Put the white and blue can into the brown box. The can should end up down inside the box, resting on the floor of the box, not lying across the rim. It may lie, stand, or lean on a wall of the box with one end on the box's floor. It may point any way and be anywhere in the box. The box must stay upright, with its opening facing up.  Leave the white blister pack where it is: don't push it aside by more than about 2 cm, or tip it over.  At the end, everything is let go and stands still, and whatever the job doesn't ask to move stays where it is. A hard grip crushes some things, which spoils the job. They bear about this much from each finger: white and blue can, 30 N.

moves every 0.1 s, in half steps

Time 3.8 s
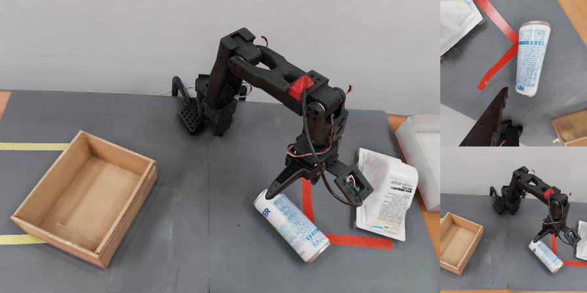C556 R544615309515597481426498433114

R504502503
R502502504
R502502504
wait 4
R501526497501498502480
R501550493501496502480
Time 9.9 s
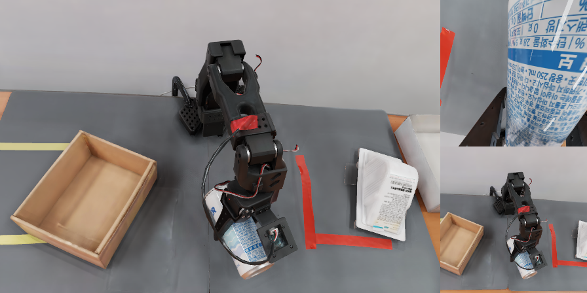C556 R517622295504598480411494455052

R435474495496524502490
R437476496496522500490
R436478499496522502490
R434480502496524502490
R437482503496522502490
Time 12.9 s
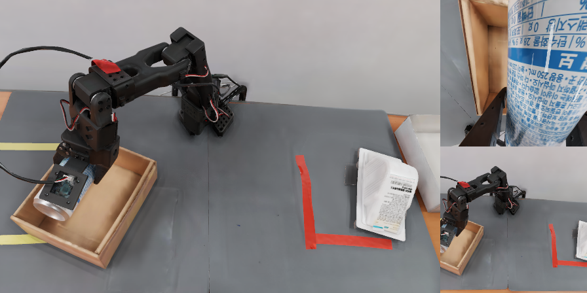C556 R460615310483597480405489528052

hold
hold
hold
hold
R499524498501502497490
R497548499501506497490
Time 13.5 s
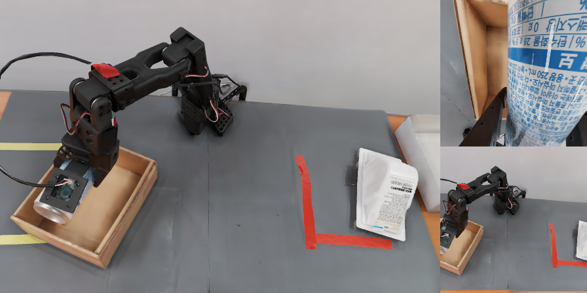C556 R460618310483597480405489528052

R501558502501506497490
R501552502
R501542502
R501534502
R501528502
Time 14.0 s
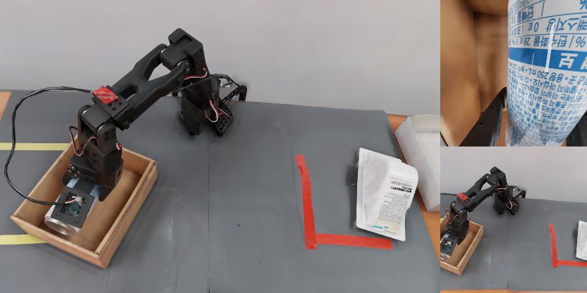C556 R460629309483597480405489529052

R501520502501504497490
R501516502
R498516501
R500518500
R501516502
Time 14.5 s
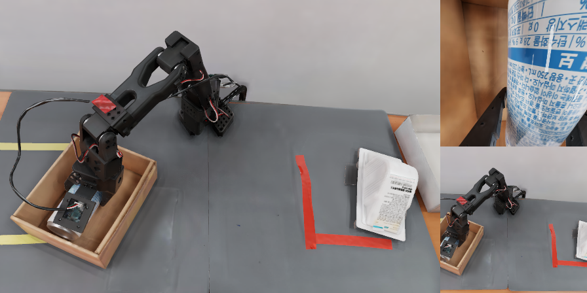C556 R459633309484597481405490529052

R502516504
R501512502
R500506500
hold
hold
hold
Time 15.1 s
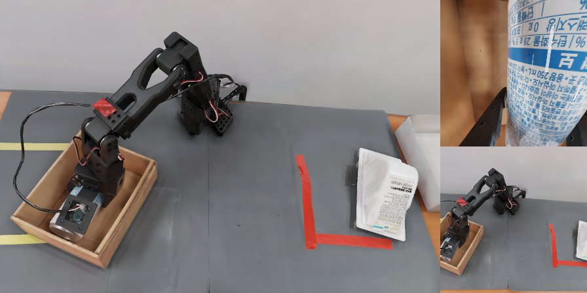C556 R460635309484597481405490529052

R498502501500502500514
R501502502502502499512
R501502502502502499510
hold
hold
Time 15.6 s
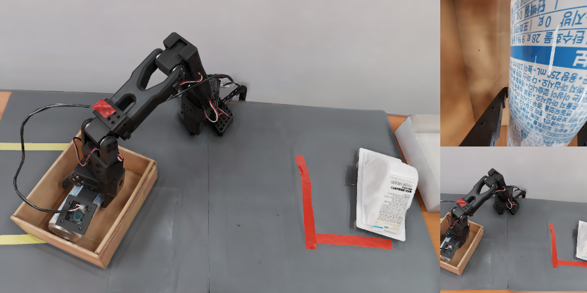C556 R460635310484597481405490530062

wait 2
R501488502
R505476504
R505454506
R505434504
R499418498496500505500
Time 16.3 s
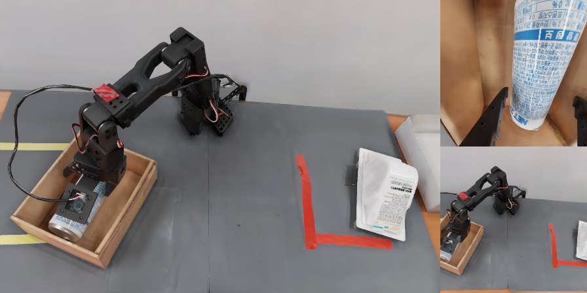C556 R461627312487598484405492530062

R498410496496500505500
R497422495496500505500
R497438495
R500466496
R500490496
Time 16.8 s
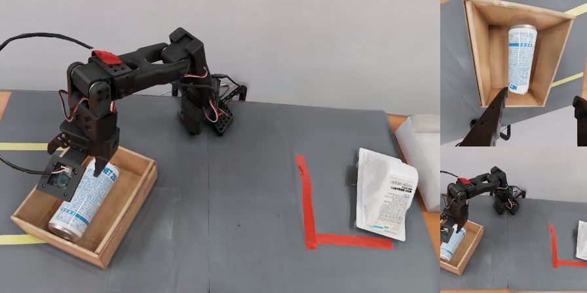C556 R461612312484597482406491531062

hold
hold
hold
R502496499
hold
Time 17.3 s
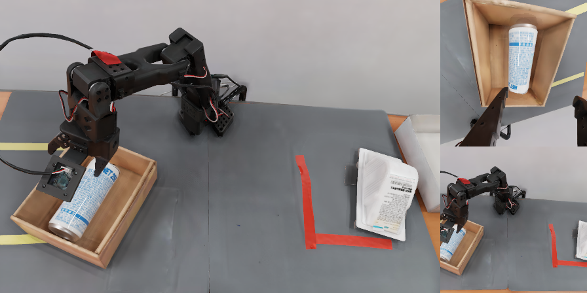C556 R461612312484597482406491531062

hold
hold
hold
hold
hold
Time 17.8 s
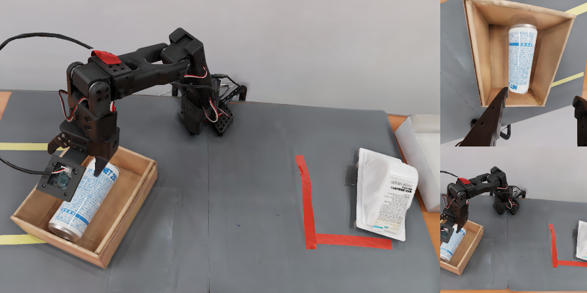C556 R461612312484597482406491531062

hold
hold
hold
hold
hold
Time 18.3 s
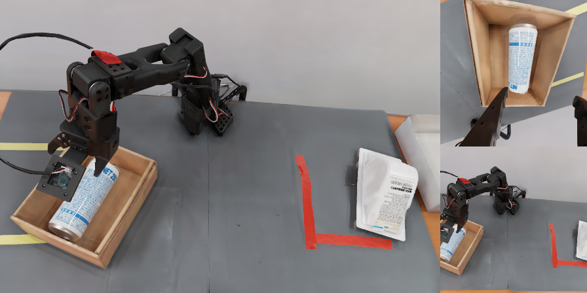C556 R461612312484597482406491531062

hold
hold
hold
hold
hold
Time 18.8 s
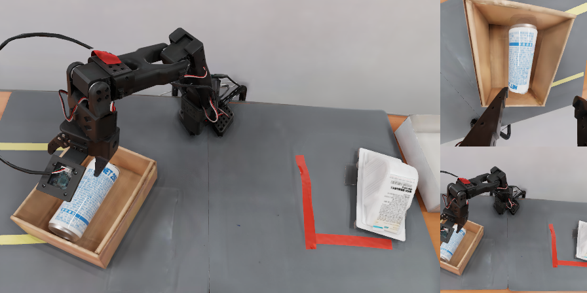C556 R461612312484597482406491531062

done
